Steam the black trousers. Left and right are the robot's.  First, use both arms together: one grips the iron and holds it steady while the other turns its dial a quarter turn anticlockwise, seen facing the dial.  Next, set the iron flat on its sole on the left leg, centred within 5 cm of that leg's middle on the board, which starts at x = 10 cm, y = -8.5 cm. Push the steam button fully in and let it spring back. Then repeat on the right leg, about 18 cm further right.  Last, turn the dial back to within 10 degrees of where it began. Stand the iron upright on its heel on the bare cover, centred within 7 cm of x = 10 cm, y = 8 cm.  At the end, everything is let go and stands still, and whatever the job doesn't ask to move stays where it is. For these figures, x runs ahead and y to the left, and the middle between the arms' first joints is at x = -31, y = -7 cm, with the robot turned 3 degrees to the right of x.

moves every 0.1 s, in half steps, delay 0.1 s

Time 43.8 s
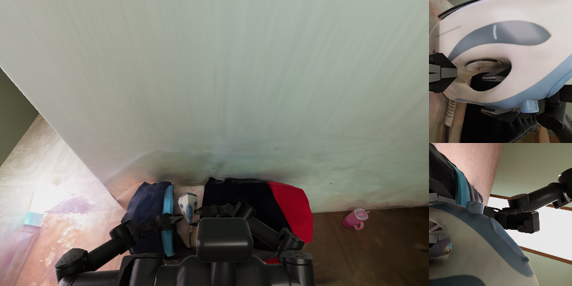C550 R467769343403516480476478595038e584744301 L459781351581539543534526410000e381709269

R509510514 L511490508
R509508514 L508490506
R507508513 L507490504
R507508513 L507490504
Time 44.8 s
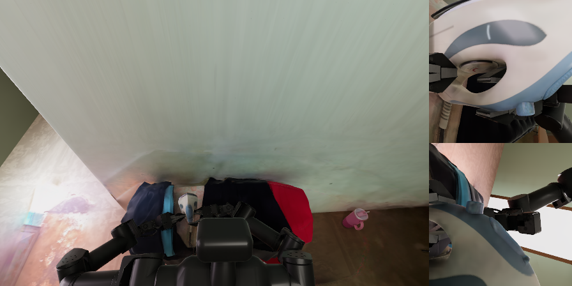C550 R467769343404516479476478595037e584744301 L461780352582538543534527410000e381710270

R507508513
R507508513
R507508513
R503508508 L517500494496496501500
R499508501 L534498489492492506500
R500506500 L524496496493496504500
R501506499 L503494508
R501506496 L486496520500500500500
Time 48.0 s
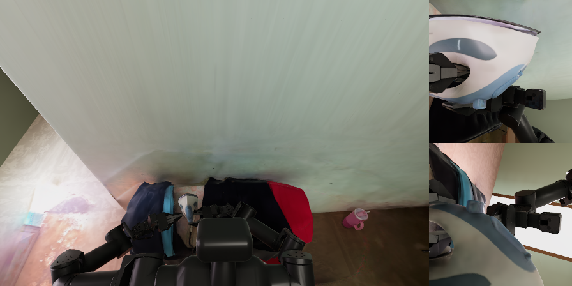C550 R467770343403518481477479595037e585744300 L459765347588521543540516410000e379704268

L462504479
L466504483
L472504486
L477504489
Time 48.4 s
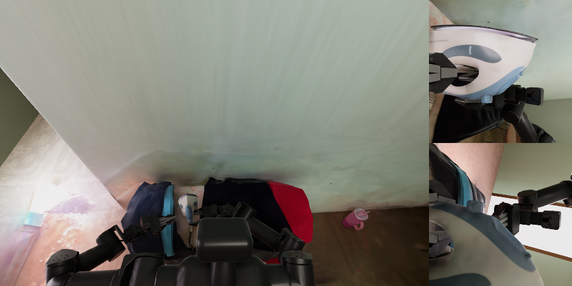C550 R467770343403518481477479595037e585744300 L452764344588521543540516410000e378699267

L482504490
L483504492
L487506493
L490506493
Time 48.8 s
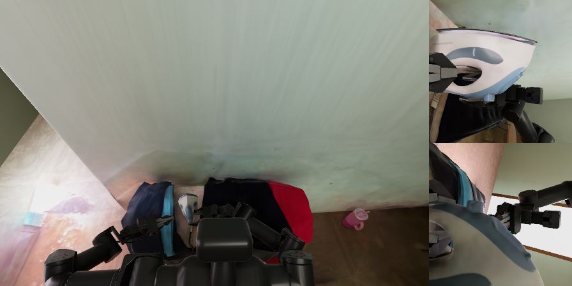C550 R467770343403518481477479595037e585744300 L449764342588522542540516410000e377697267

L490504493
L487504493
L486504494
L489506494
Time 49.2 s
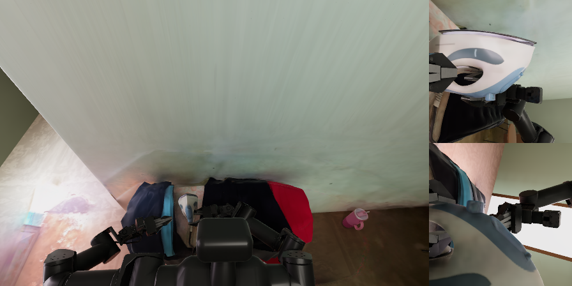C550 R467770343403518481477479595037e585744300 L447763342588522542540516410000e377696267

L493506496
L497506497
L497504497
L497504497
L497504497
hold
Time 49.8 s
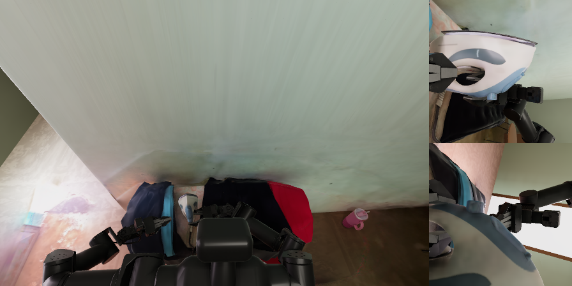C550 R467770343403518481477479595037e585744300 L446764341588522542540516410000e377696267

hold
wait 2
L511506506501498501500
L521514510
L537518517503500503500
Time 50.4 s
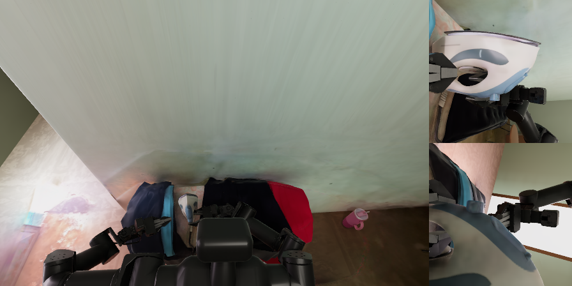C550 R467770343403518481477479595037e585744300 L446765342587523543540516410000e377697267

L544520524504498504500
L550518527506498503500
L551518528506498503500
L548514528
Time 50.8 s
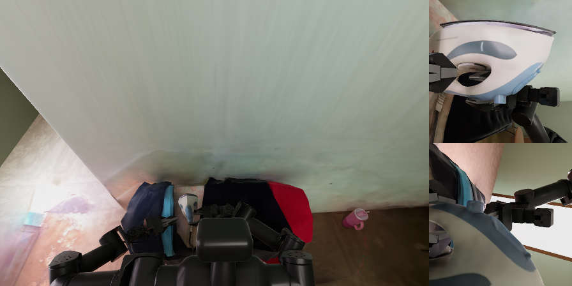C550 R467770343403518481477479595037e585744300 L454771345586526545541519411000e379703267

L544510524
L541502518
L541498515
R500500500 L523492517
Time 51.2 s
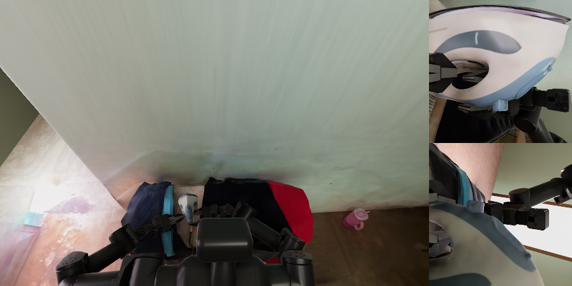C550 R467770343403518481477479595037e585744300 L462774349585526545541520411000e381710268

R499500499 L506490520
L494492523
R499500496 L492492523
L494500517503498506500
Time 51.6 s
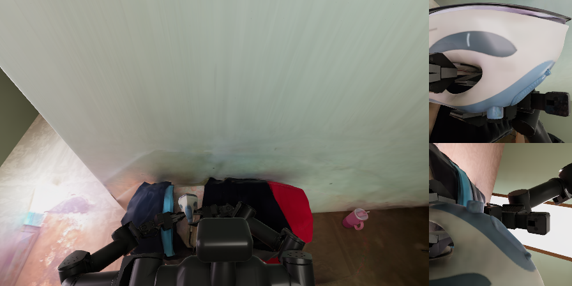C550 R467770343403518481478479595037e585744300 L464773351586526544540519411000e382712269

L496506516503498508500
R501500496 L496502516503498506500
R500500494 L497496514
R501500499 L504496499
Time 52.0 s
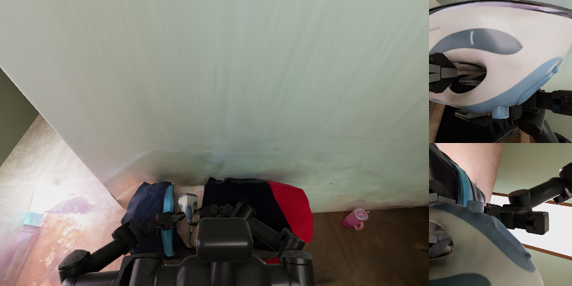C550 R467770343403518482478479595037e585744300 L463775352585529544539521410000e382711269

R501500501 L510498484
L493492476
L474488472500500497500
L453482473499500496500
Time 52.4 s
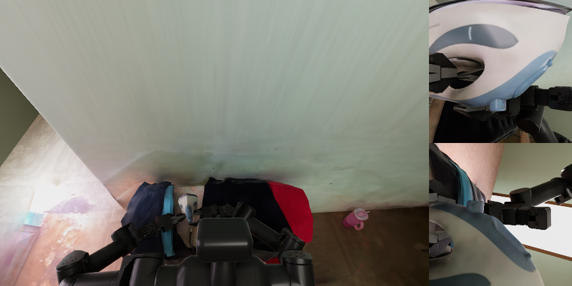C550 R467770343403518481478479595037e585744300 L463773349585527546541522411000e381709268

L448482473499500496500
L455488477
L465490482499500496500
L470488485499502493500e497492492
